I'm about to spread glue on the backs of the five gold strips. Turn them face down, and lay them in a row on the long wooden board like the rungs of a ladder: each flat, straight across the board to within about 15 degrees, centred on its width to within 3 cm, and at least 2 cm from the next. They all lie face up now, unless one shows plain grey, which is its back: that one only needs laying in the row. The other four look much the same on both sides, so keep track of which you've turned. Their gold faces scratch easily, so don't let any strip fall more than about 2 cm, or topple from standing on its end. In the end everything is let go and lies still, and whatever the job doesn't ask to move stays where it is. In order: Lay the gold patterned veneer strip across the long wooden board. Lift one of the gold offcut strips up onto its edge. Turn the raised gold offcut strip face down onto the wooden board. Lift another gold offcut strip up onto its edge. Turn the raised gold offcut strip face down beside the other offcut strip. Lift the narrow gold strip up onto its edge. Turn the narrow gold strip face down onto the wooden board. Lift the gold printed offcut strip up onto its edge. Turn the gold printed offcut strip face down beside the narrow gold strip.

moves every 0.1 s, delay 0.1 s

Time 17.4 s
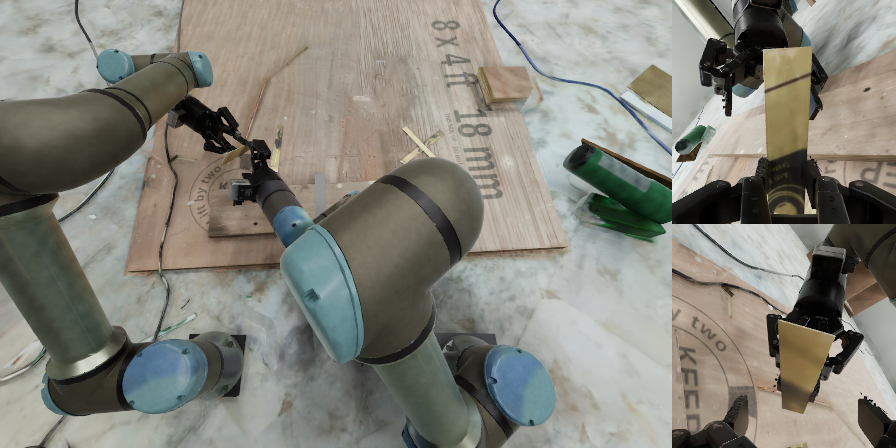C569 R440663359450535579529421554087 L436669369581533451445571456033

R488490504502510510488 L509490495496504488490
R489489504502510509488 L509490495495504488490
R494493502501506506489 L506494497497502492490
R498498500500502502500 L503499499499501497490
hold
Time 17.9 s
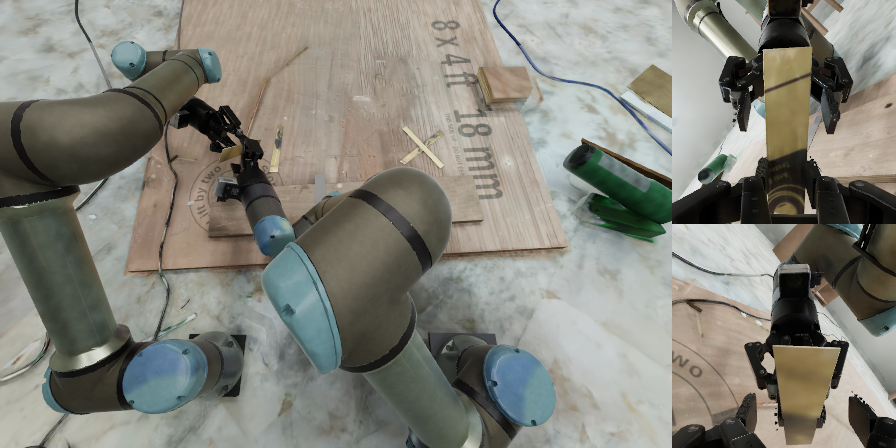C569 R435659361457527586546424546075 L439664367582516445455576454033

hold
hold
hold
R499499500500500500490
R498499500501500500490
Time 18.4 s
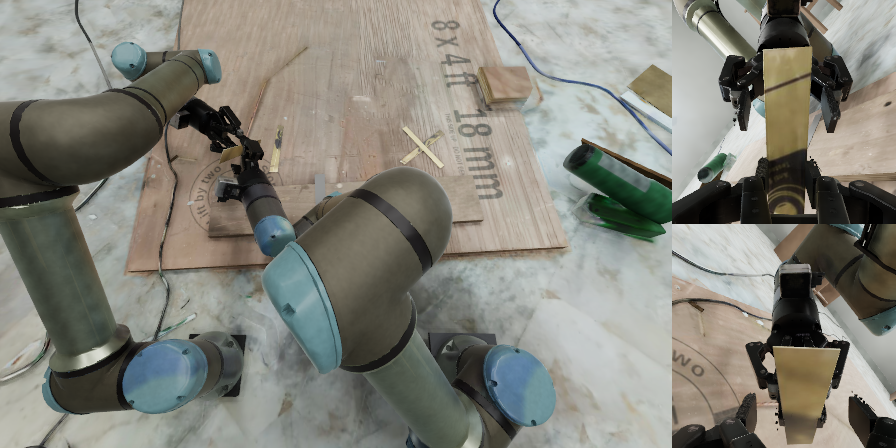C569 R436659361457527586545424547075 L439665367582516445454576454033

R497499500501500499491
R497499499
R497501499
R497500499
R496500500
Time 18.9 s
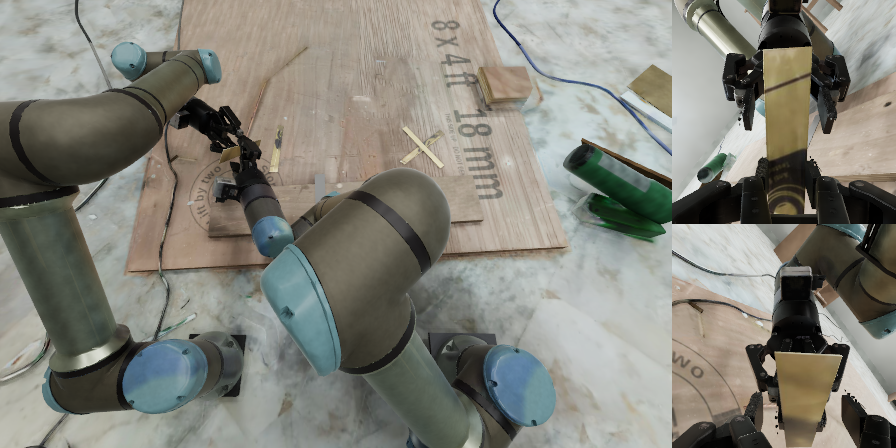C569 R435659361457527586545423546065 L439665367582516445454576454033

R496500500500500499500
R497501500
R498501499
R499500499500500499460
R499500499500500499460
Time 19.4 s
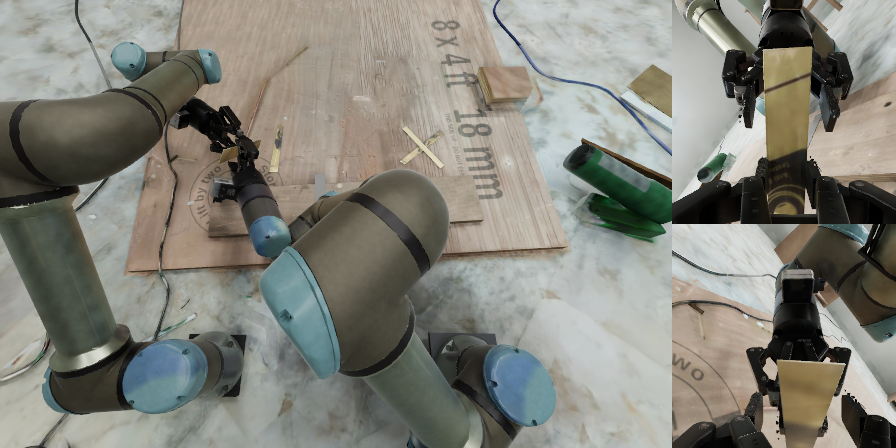C569 R434658361457527586544423546065 L439665367582516445454576454033

R499500500500500500460
R499500500500500500460
R499502499500500500463
R499502499500500500463
R499502499500500500463
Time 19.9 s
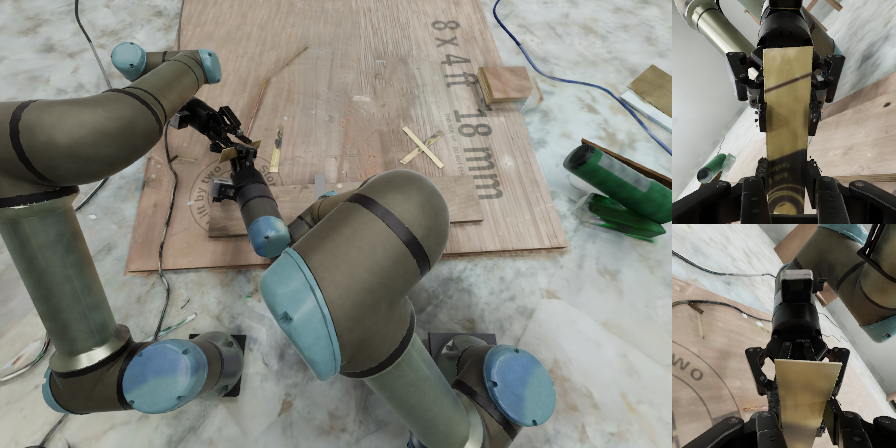C569 R434658361458527587544423546036 L439665367582516445454576454033

R499502499
R499502499
R499502499
R499502499
R499502499
R499502499
R499502499
R499502499
R499502499
R499502499
R499502499 L500500501500500500540
R499502499 L500500501500500500540
R499502499 L498499502500500500540
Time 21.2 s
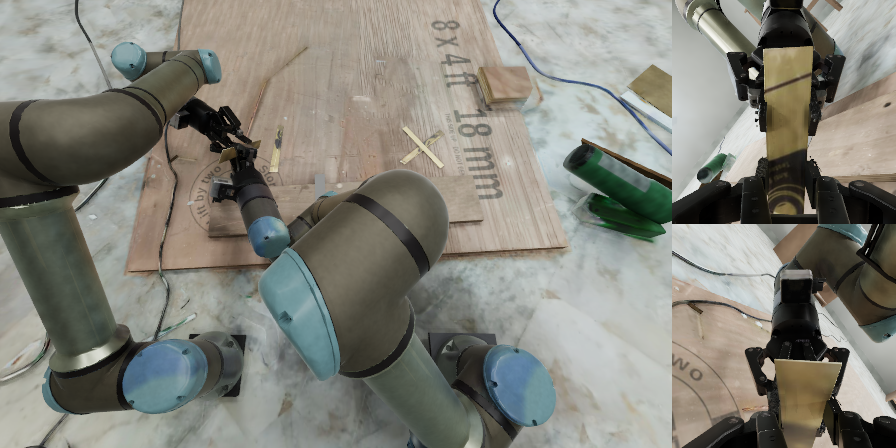C569 R434658361458527587544423546036 L439665367582516445454576454037

L496500502500500500540
R501503495500496492490 L498503507503501504534
R502504490501492485490 L501507510507501509522
R503504486502489480490 L504508513509502512509
R502505487502489480490 L505507512510502512500
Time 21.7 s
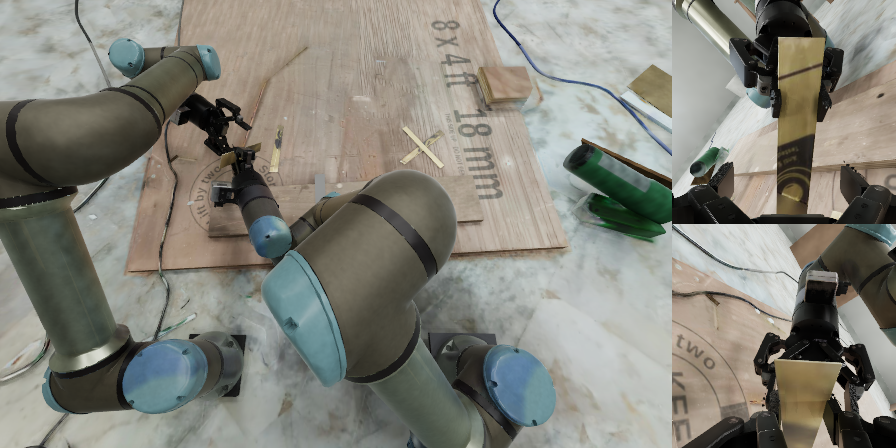C569 R434660358456532584532418548036 L439666370580525446449575459087

R502506487502489480490 L505509511510502512500
R503506488502489480490 L505509510510501513500
R503507488502490480490 L505510510509501513500
R503507488501490480490 L505510511509502513500
R502508488501489480490 L505510511510502512500
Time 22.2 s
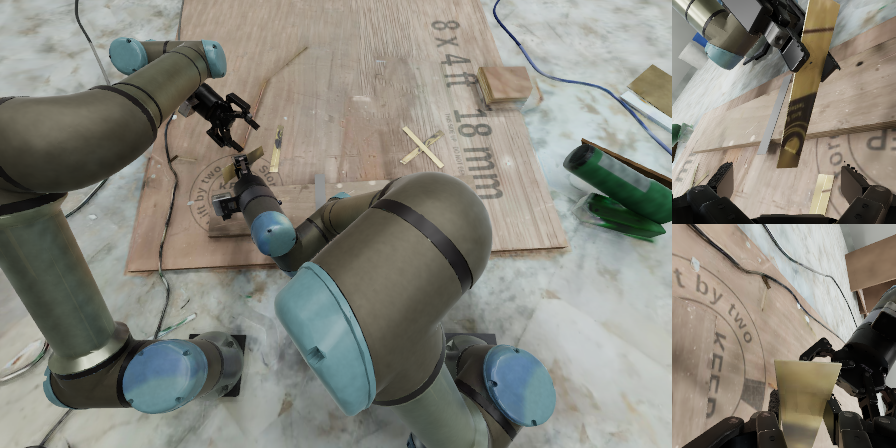C569 R435664352454545577496412548036 L441670375572548450434569471087

R502507488502489480490 L505510510510502512500
R502508488502489480490 L505510510510501512500
R502508488502489480490 L505510510510501513500
R502509488502489480490 L505510510510501513500
R502509488502489480490 L505510510510502513500
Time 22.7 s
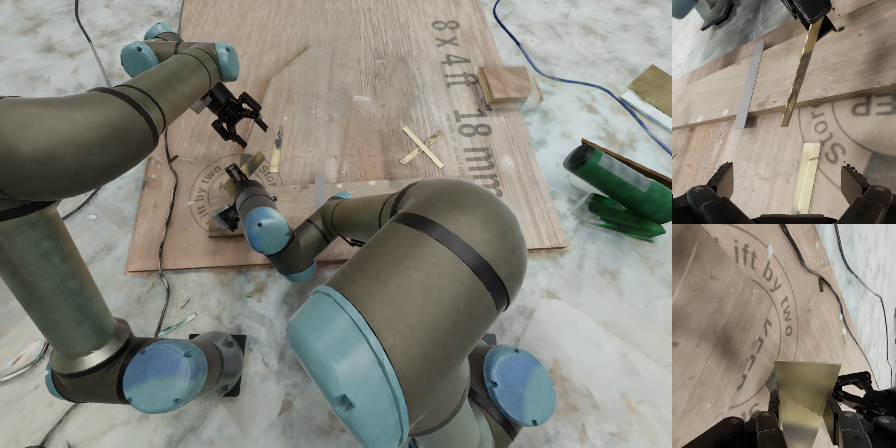C569 R435668347458558570460419542036 L444674380559568458421558483087

R502509489502490480490 L505511510510502512500
R502508489502489480490 L505511510510502512500
R501508490502489480490 L505511509510501512500
R502508490502489481490 L505511510509501513500
R502508490502490481490 L505511510510501513500
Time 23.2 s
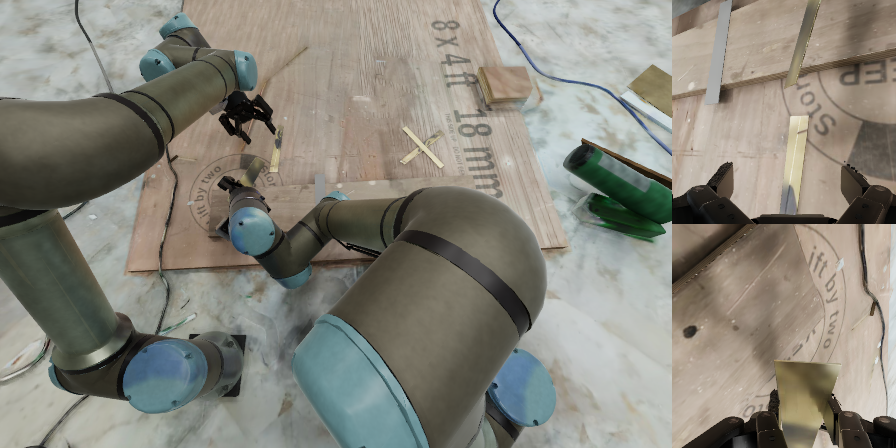C569 R436673341466568565430436531036 L446679384543584468410543493087

R502509490502489480490 L505511510510502513500
R501509490502489480490 L505511509510502512500
R501509491502489481490 L505511509509501512500
R501505494501493488490 L503507506506500508500
R501506495501494488490 L502507506506501507500
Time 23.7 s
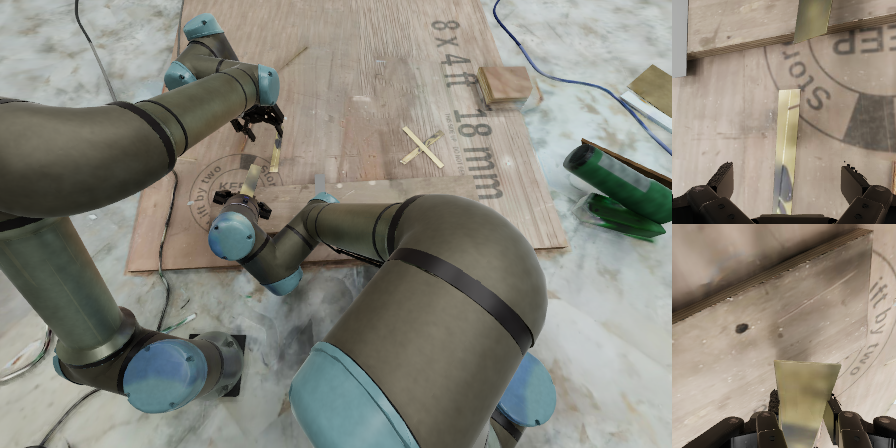C569 R437678337478575562410460516036 L448684388525595481403526500087

R501507494501494488490 L502507506506501507500
R500507494501493487490 L503508507507501508500
R501507495501494488490 L503507506506501508460
R501506496501494489490 L502507506505501507460
R501507495501494489490 L503507505505501507460
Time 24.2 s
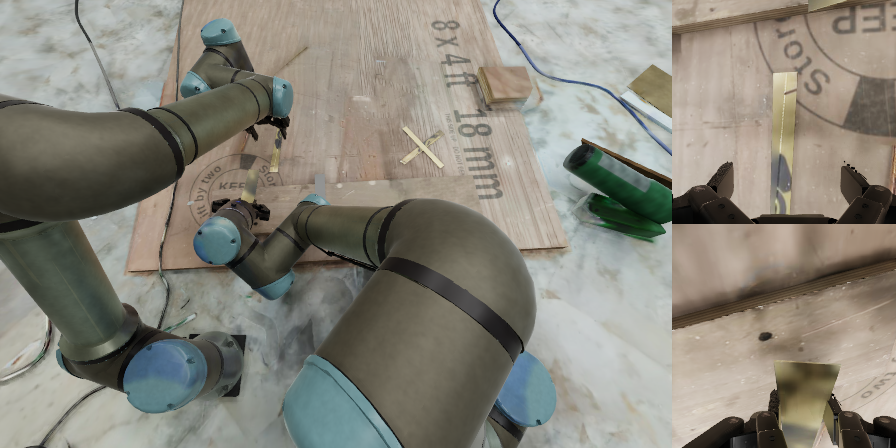C569 R438681334486578561403478507036 L450687391514598490401515504079

R501505496501495491490 L502506504505500506469
R500505496501496492490 L502506503504501505485
R501504497501496492490 L501505504504500505494
R501505497501496492490 L501505504504501504500
R501504498501496493490 L501505503504500504500
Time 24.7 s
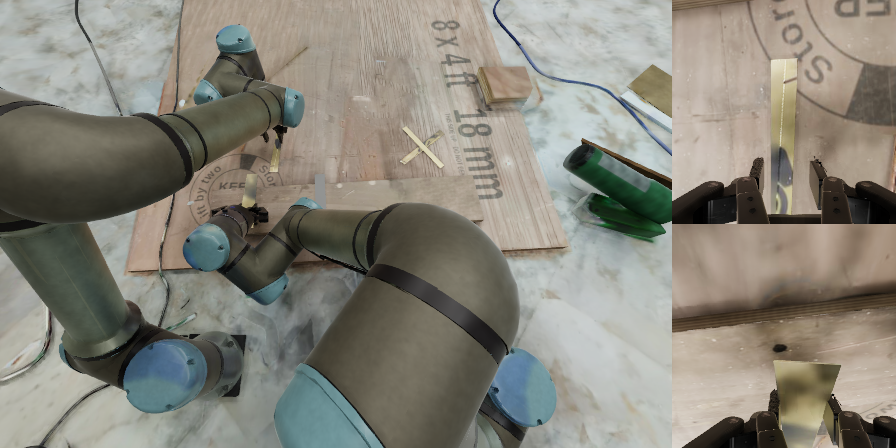C569 R438684332493579561400492499036 L451690393505600496400506505041

R500504498500497494490 L501504503503501504500
R500503498500497495490 L501503503502500504500
R500502499500498496490 L500503502502500503500
R500502499 L500504502
R500502499 L500504501
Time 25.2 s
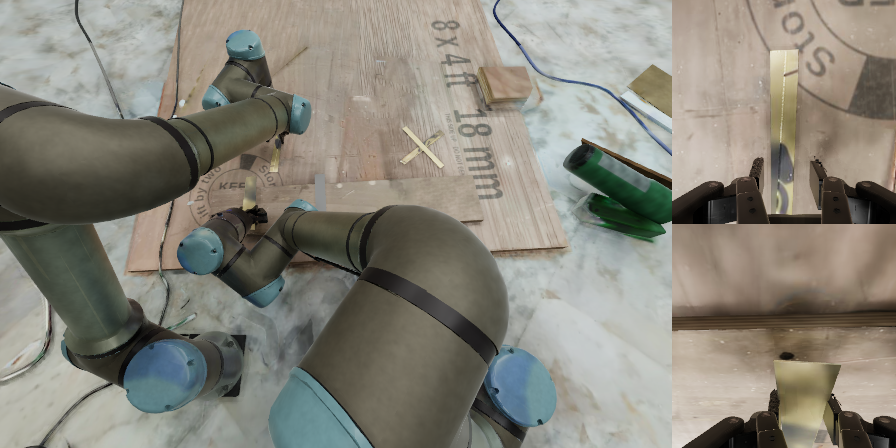C569 R438685331497579561400500494036 L451691394500600500400500505041

R500502499 L501503502
R500502499 L501504502
R501503499 L501504502
R501503499 L500504502
R501502499 L501503502
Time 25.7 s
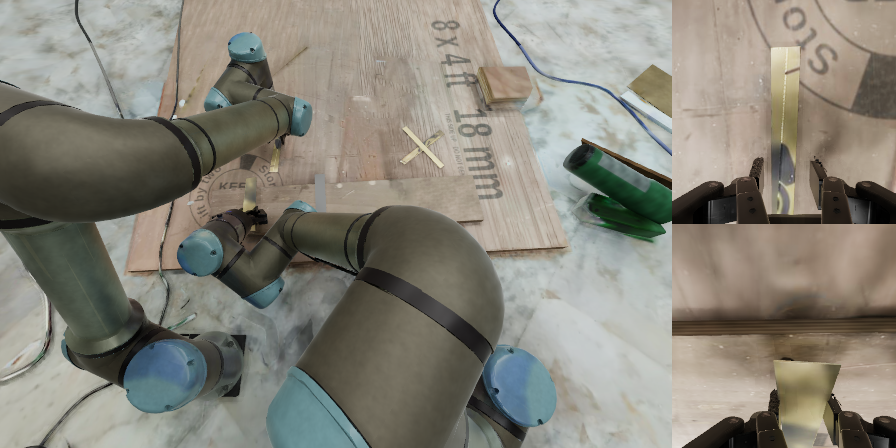C569 R438687331497579561400500494036 L451693394500600501400500505041

R500502499 L501503502
R500502499 L501503502
R500503499 L500504502
R501503499 L500504502
R501502499 L500503502
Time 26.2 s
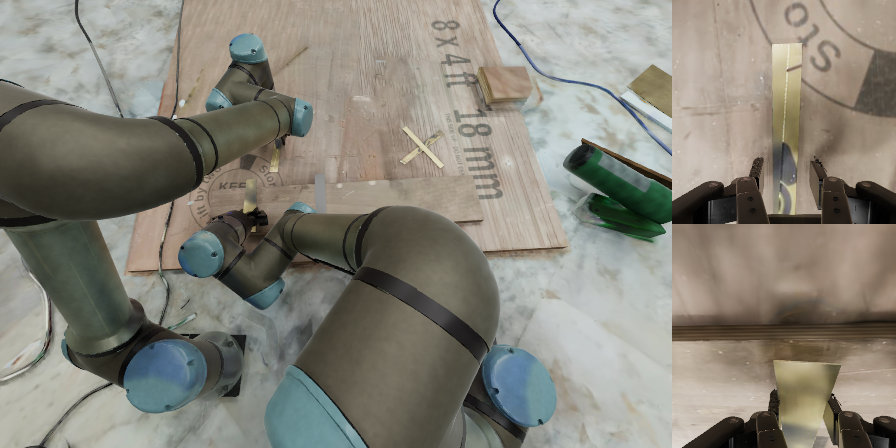C569 R438688330497579561400500494036 L452694394500600501400500505041

R501501499500500500523 L500502502
R500499500500500500523 L500502501
R500499500500500500523
R500499500500500500517
hold
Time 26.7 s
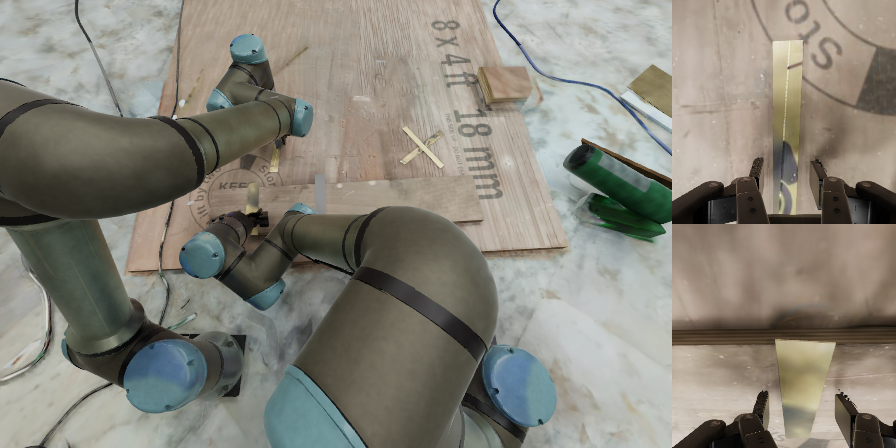C569 R438688330497579561400501494057 L452694395500600501400500505041

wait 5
L501501499
L501502498499501499500
L501503498
L500503499
L499502501500500500494
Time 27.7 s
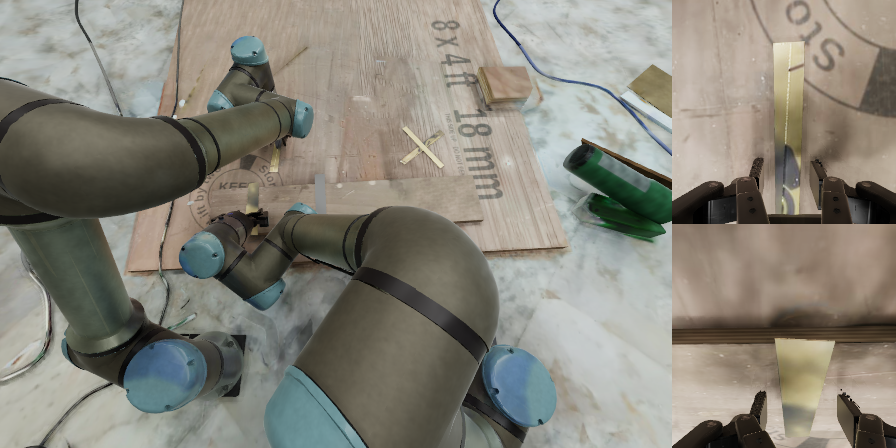C569 R438688330497579561400500494059 L452695394501600500400501506041

L499501501500500500494
L499500501500500500488
L499499501500500500493
R500496500500500500528 L499499501500500500465
R500492500500500500528 L499500500500500500471
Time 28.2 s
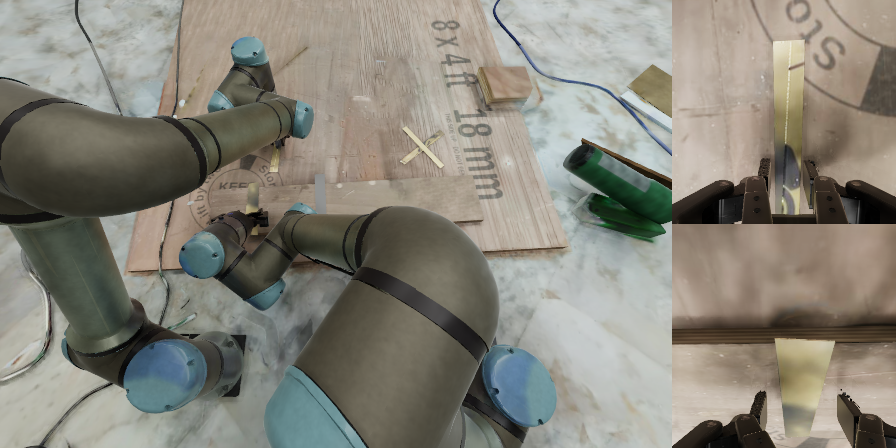C569 R438688330497579561400500494060 L452696394501600500400501506029

R500490499500500500527 L500500500500500500471
R500491499500501503513 L500500500500500500479
R500492499500502505500 L500500500500500500479
R500493499500503505500 L500500500500500500479
R500494500500503504500
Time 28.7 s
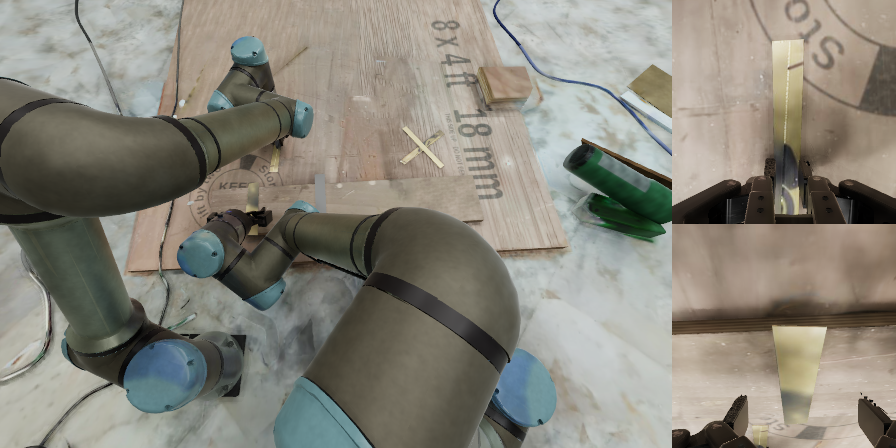C569 R438684329495579561400496496087 L452695395501600500400501506021

R500491499500506510500 L500496500
R500487499500509516500 L500491500
R501485501499511520500 L500486500
R501486502499511520500 L501484501
R501492502500507513500 L500489501
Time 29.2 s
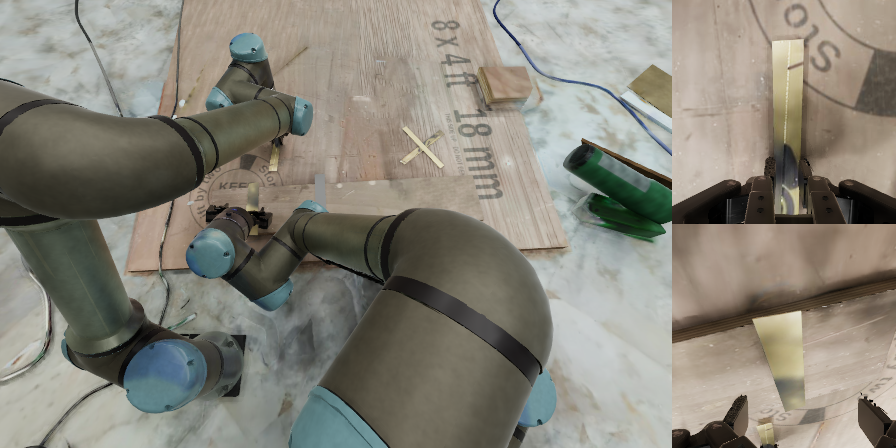C569 R438678329486577562403476508087 L452693394500600500400501506021

R501497501500503505500 L500494501
L500498501
R501502500 L500498501
L500498501
L500498501
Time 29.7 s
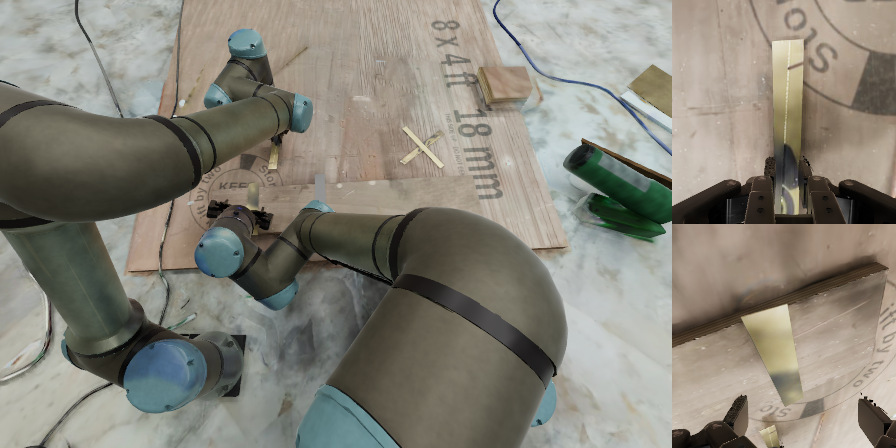C569 R438677330482576563406468512087 L452691395501600500400501506021

hold
hold
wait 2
R501498504500503506500 L500496495
R501496507500507513500 L499493490
R503495510500509517500 L499490486496500495490
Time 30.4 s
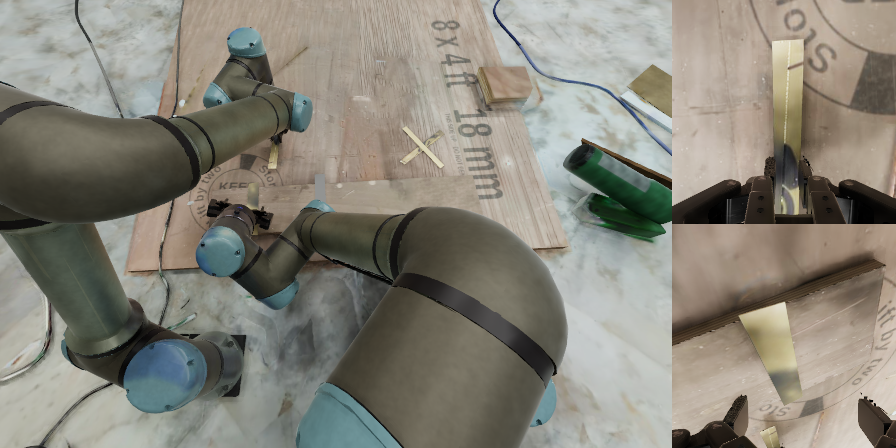C569 R438676331480575563408464514087 L452690394501600500400501506021

R502495510500509517500 L501491486492500489490
R503495510499509516500 L500490487489500485490
R503495510499510517500 L500490487488499484490
R503496510499510517500 L500491487488499485490
R503496510500510517500 L500492486488500485490
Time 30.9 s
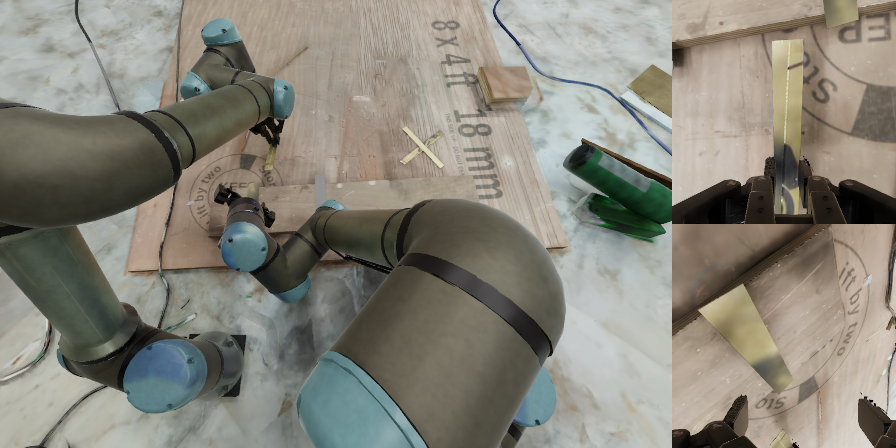C569 R439673336470568567424441527087 L452685388519597487402520504021

R503496510500509516500 L500492486489500485490
R503495510500509516500 L500491487489500484490
R503495510500509517500 L500491487488499484490
R503495510499509517500 L500491487488500485490
R503496510499509517500 L500492486488500485490
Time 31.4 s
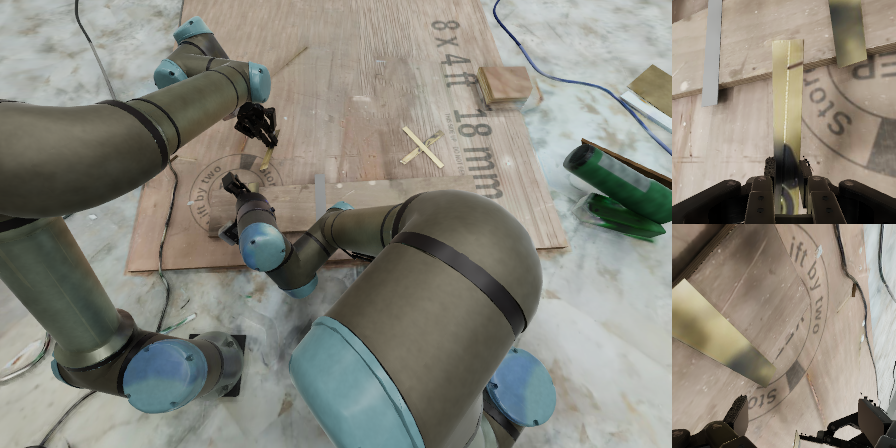C569 R440670341463559572447423536087 L452680382542586470410544498021

R503496510499509517500 L500491487489500485490
R503496510500510517500 L500491487489499485490
R503495510500510516500 L500491487488499485490
R503494511500510516500 L500491487488500484490
R503493511500509516500 L499491488489500485490
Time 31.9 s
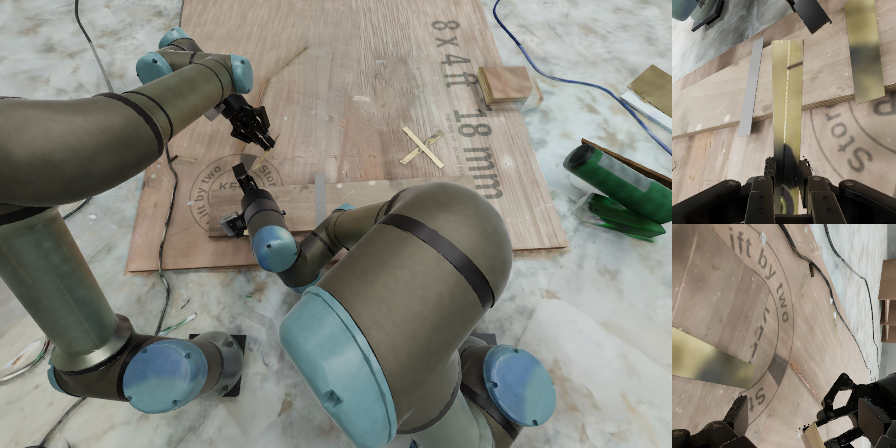C569 R441667345460549577475413542087 L452675375561566456423563488021

R502496508500506511500 L499494492493500490490
R502496508499506511500 L500495492492500491490
R503494510499507513500 L500493491491500488490
R504492513500509517500 L499491488489499485490
R504492513500509517500 L499490487489499484490
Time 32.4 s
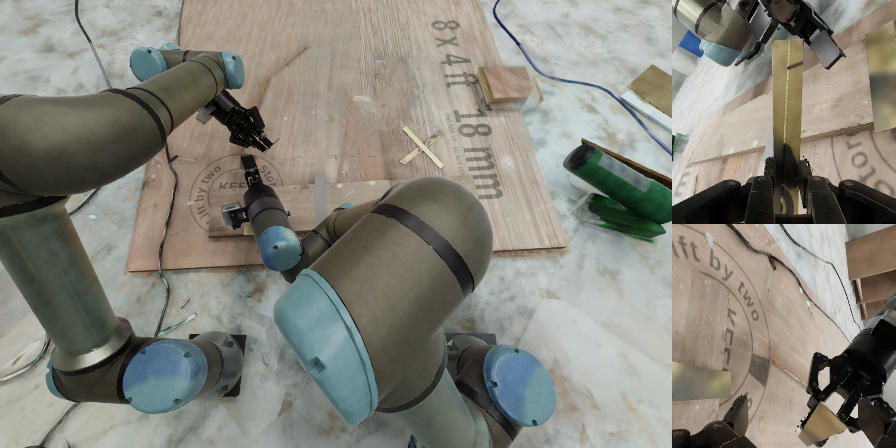C569 R442664350460541582499410544087 L451671371572546448437574478021

R503492513500509517500 L499490487488500485490
R504491513499510517500 L499490488488500484490
R503490513500510517476 L499490489488500485490
R504490512500510517476 L499490489489499485490
R502494507500505510477 L500494493493500491490
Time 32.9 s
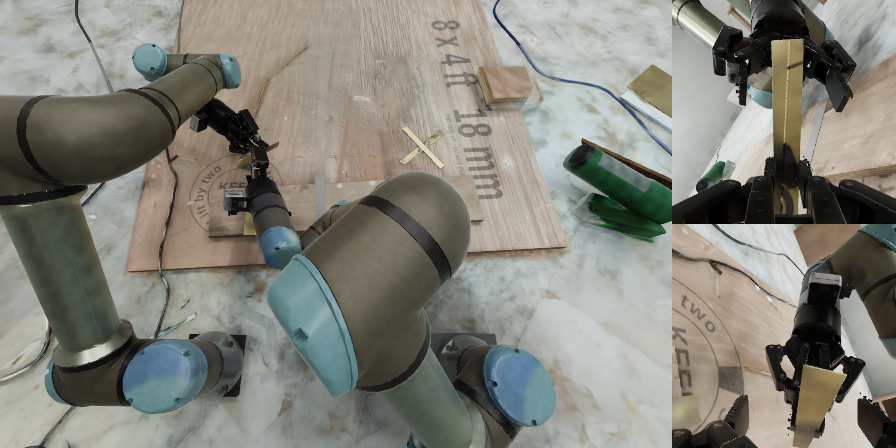C569 R444660356463530588530414542078 L451665365580516442457582463021

R501498502500502504494 L500499497497500496490
L500502500
L501502500
hold
L501502500
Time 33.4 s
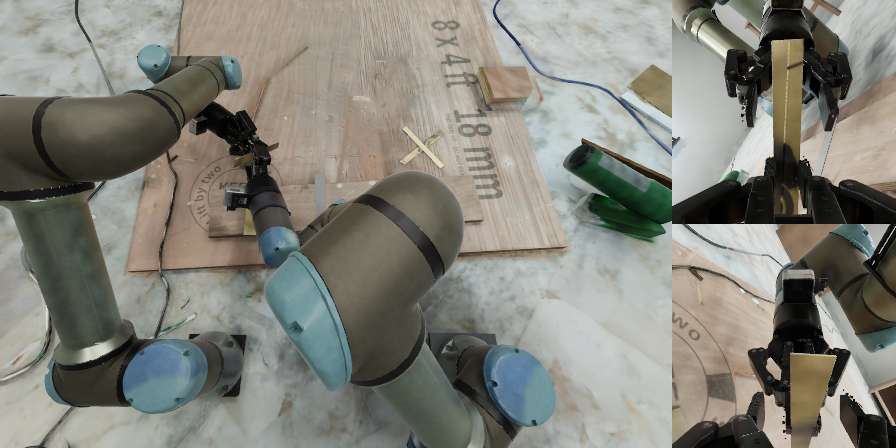C569 R444658357464528589537416541063 L451664364581509442461583460021

hold
hold
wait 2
R501501500499500501490
R502502500499500501490
R503502501500500501491
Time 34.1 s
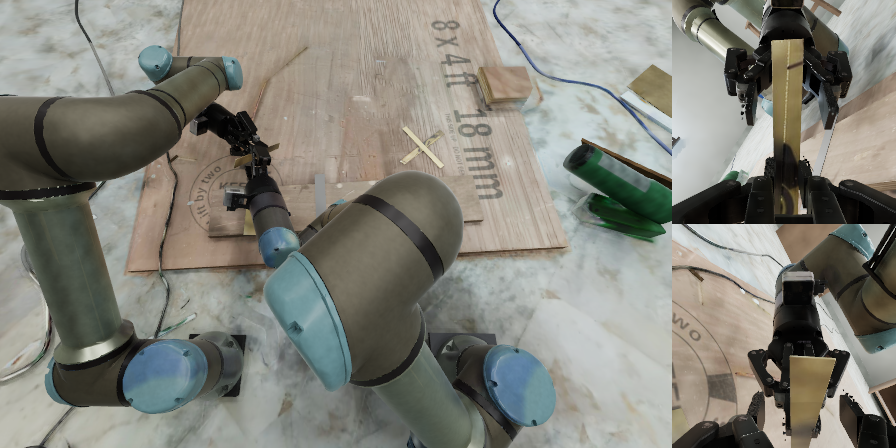C569 R444659357464528589537417541058 L451664364581509442461583459021

R503500501
R503501501500499501500
R503502501
R503501501
R502500501
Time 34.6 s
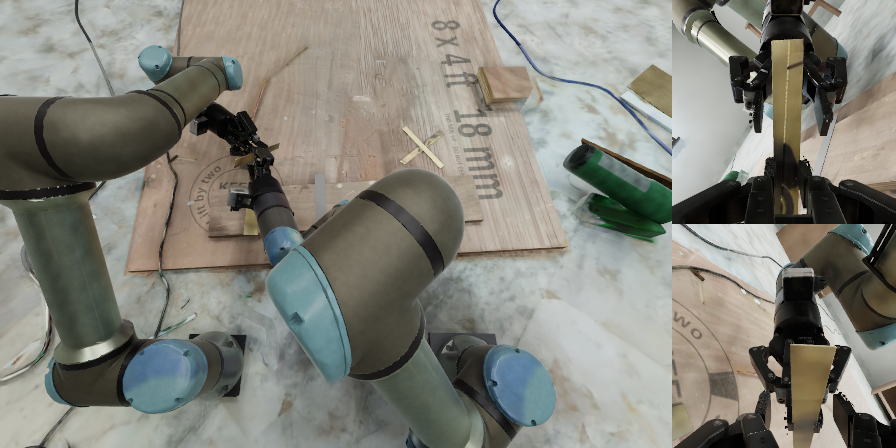C569 R445660357463528589538417542053 L451664364581509442461583459021

R502501501500500501500
R503501501
R503501501
R503501500500500501500
R501500500500500501460
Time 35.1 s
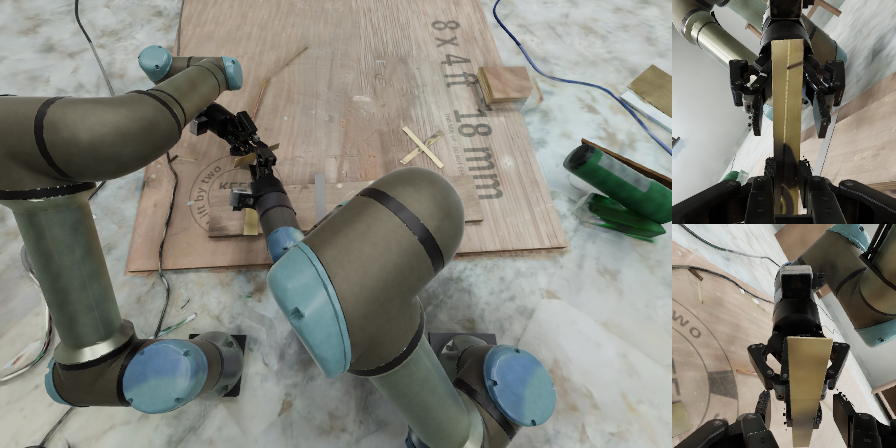C569 R446660358463527589539418542053 L451664364581509442461583459021

R500500500500500501460
R500500500500500500460
R500500500500500500464
R500501500500500500477
R500501500500500500477
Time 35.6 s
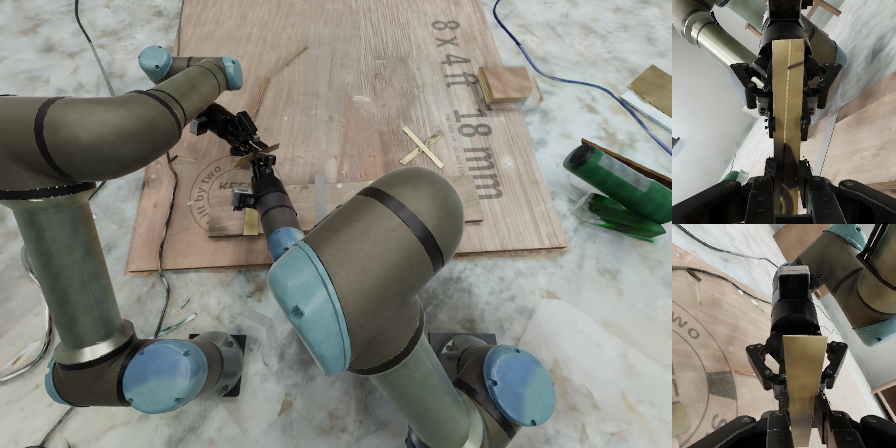C569 R447660358462527589540418541023 L451665364581509442461583459021

R500501500500500500477
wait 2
L500499500500500500540
L499499500500500500540
L497499501500500500540
L496500502500500500540
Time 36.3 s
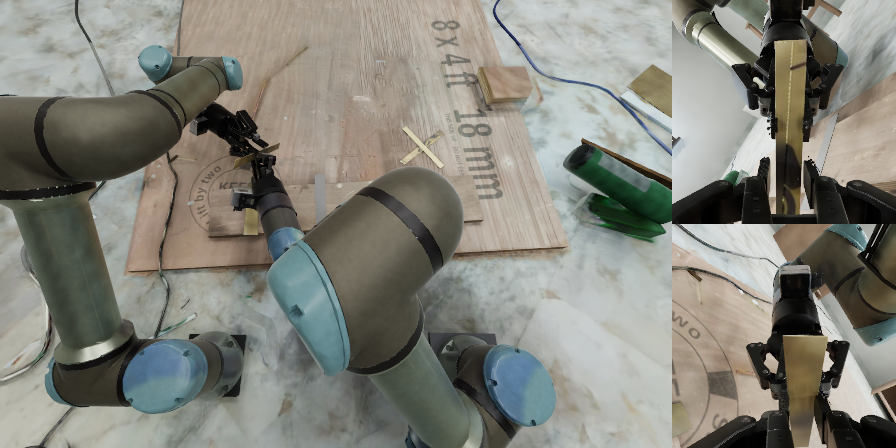C569 R447660358462527589540418541023 L451664364581509442461583459037

R502501495500496493490 L494500503500500500540
R505503491500492485490 L494500503500500500532
R507504488501489480490 L494499503502499502519
R507504489501489481490 L494499503504499504507
R507505489501490481490 L494498503506499506500
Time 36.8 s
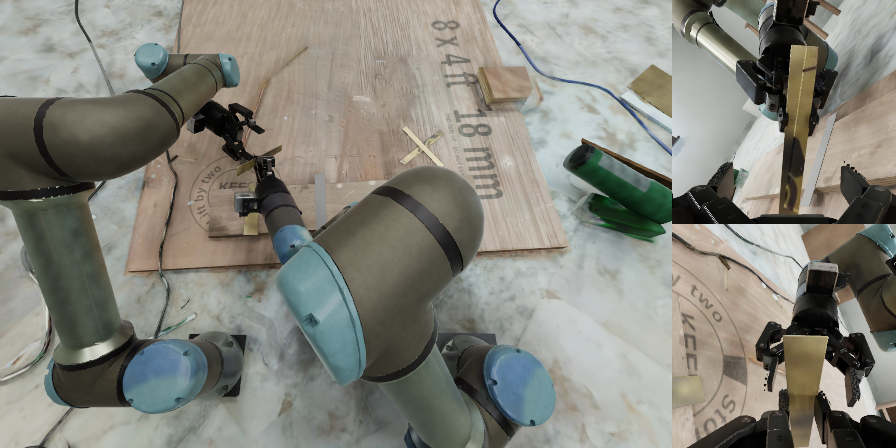C569 R448662354459534585520413544023 L449664365581511443460583460087

R507504489501490481490 L493498503507499506500
R507505489501490480490 L494498502506499506500
R507506490500489481490 L494498502506498506500
R507506490500489481490 L494498502506499506500
R507506490501490481490 L493497503506498506500
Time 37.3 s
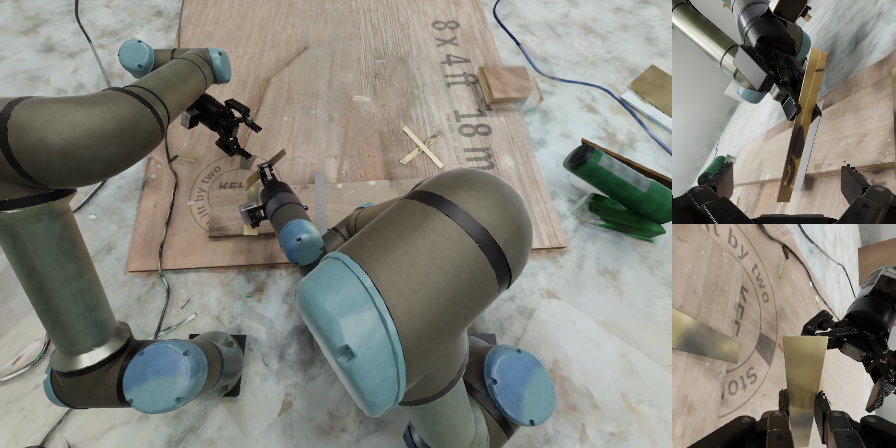C569 R451665349458546578485412544023 L446663367581524446453582467088

R507506490501490480490 L494497503506499505500
R507507490501490480490 L494497502506498506500
R507507490501489481490 L494498502506499506500
R507508490501489481490 L493498502506499506500
R507508490501489481490 L493498502506499506500
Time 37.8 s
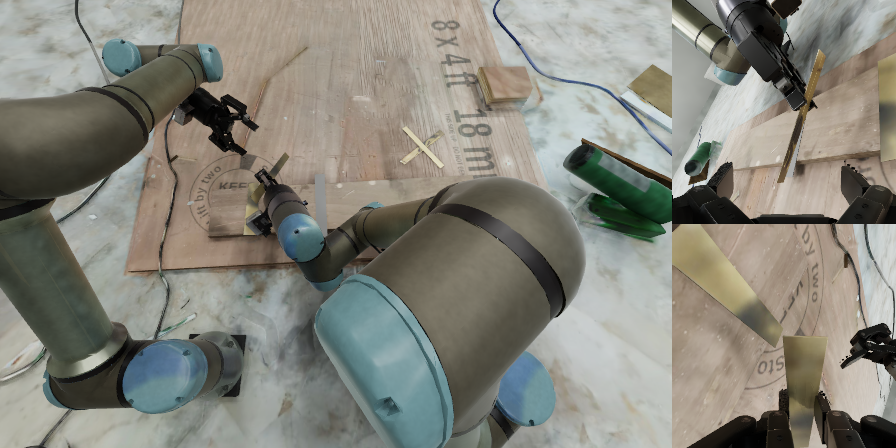C569 R454669345462558572451421538023 L444662368579536451446580473088

R507508490501490480490 L494497502507499506500
R507508490501490481490 L494497502506498506500
R506508490501490481490 L494497502506499506500
R506508491501489481490 L494498502506499506500
R506508491501489480490 L494497502507499506500
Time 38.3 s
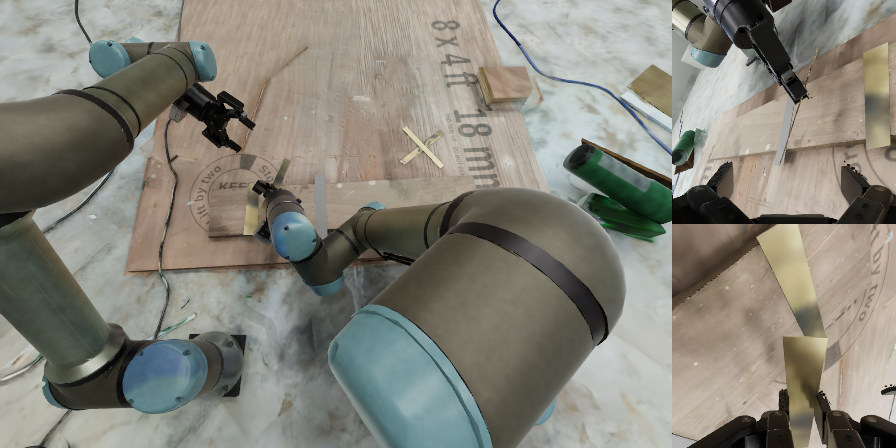C569 R458674340470569566424441527023 L442661369576548456440577480088

R506508492501489480490 L494497502506498506500
R506508491501490481490 L494497502506498506500
R506509491501490481490 L494498502506499506500
R506509492501489481490 L494497502506499506500
R505510492500489480490 L495497502506499506500
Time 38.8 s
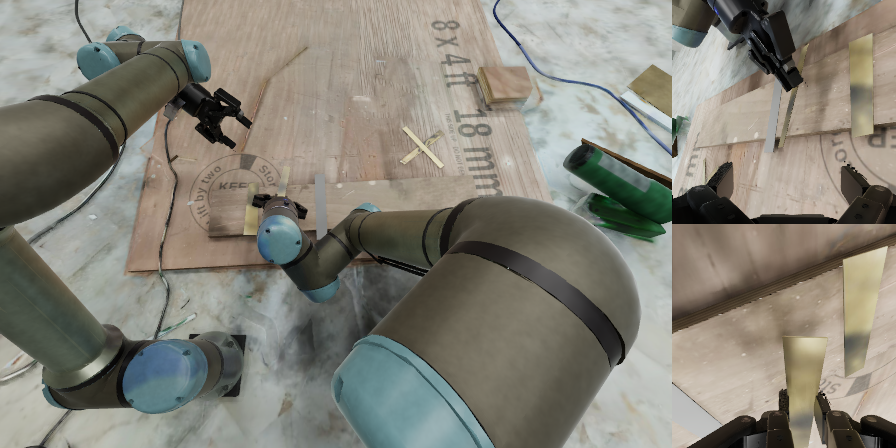C569 R461679336481575563407465514023 L439660370572558463434573485088

R505511492500489481490 L495497502506499506500
R505512492501490481490 L495497502506499506500
R506512493501489481490 L494497502506499506500
R505512493501493487490 L494497502506499506500
R504513494500497495490 L495497502506499506500
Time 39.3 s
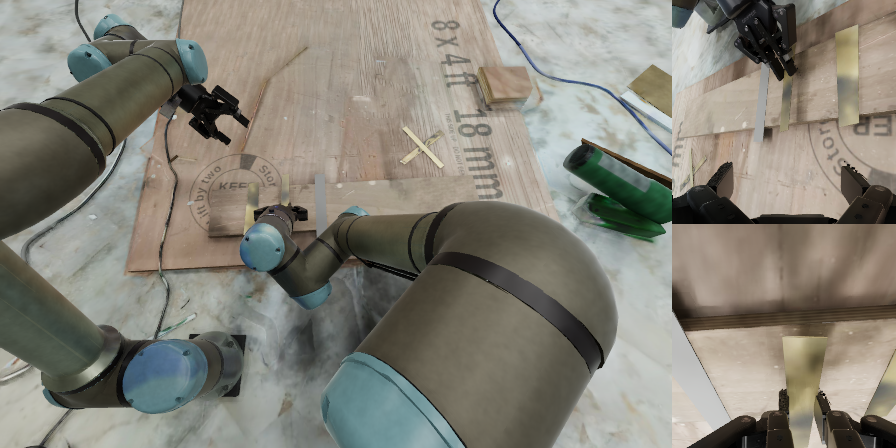C569 R463685332495579561400498495023 L437659371567568470427567491088

R502511496 L494496502506499506500
R501509498 L493495503506498506500
R500503500500500500525 L492495503507498506500
R500501500500500500525 L492494504507499506500
R500498500500500500540 L491493503506499505500
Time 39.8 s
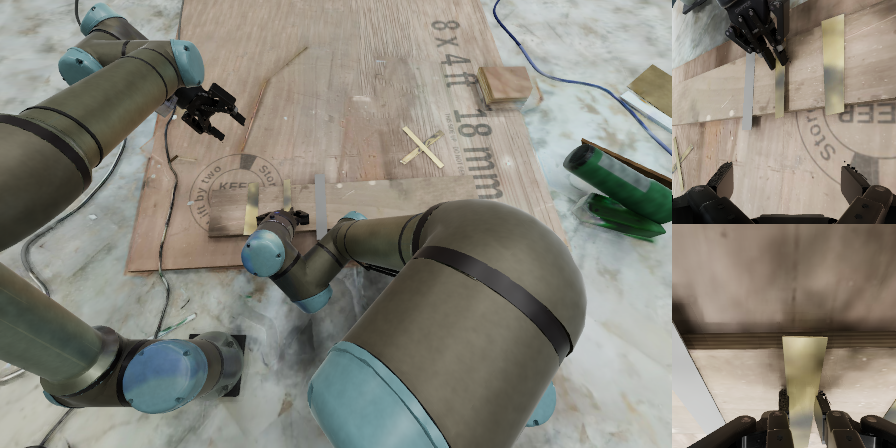C569 R464689331496579561400500494027 L434657373560577479421561495088

R500498501500500500532 L491492504505499505500
R500498501500500500519 L493494502504499504500
R500492501501500500529 L492493503504499505500
R499486501501500500524 L491492503505499505500
R500482500501500500523 L490489505506499506500
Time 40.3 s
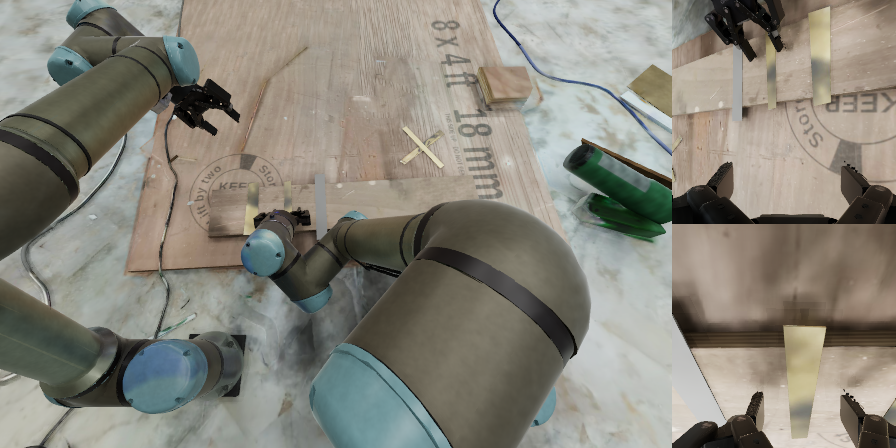C569 R464687331496579561400500494071 L430653374555582486417555498088

R499483500500500500510 L490488504506499506500
R500483500 L491487504506499506500
R500483500 L492486504506498506500
R500489500 L496491503504499504500
R499494501 L498496501
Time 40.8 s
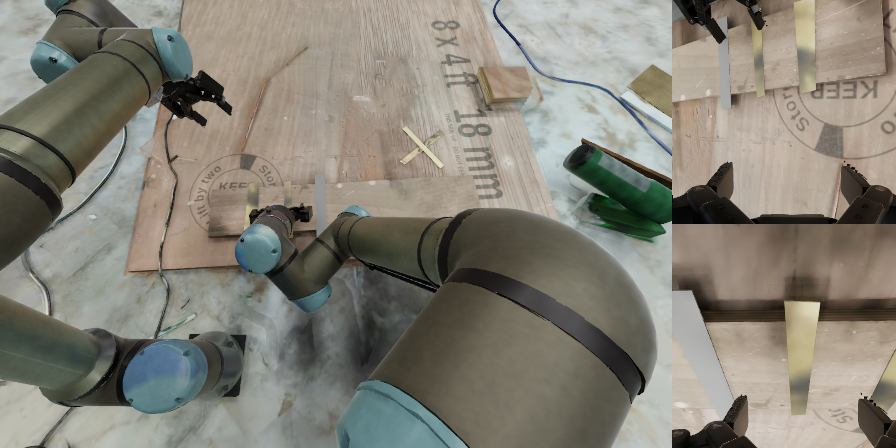C569 R464680331497579561400500494087 L426648376547588495412547501088

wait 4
R501501503
R506503510498499498500
R513506522496498494500
R521509534494496491500
R528512544492495489500
